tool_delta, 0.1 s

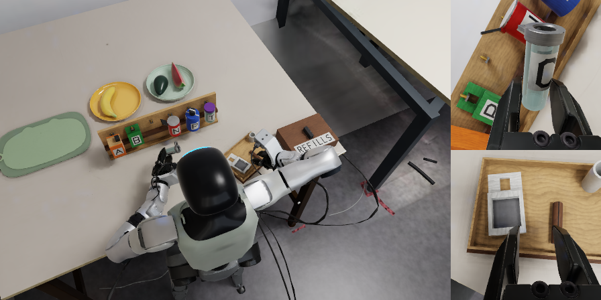R 111 1050 636, -57 67 48, 65 1 76, 29. L -192 1015 635, 5 7 100, 50 86 -8, 24. Camera 1104, 0 84 54, 100 -1 0

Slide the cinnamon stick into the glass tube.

R476523490493498506499 L500500500500500500476
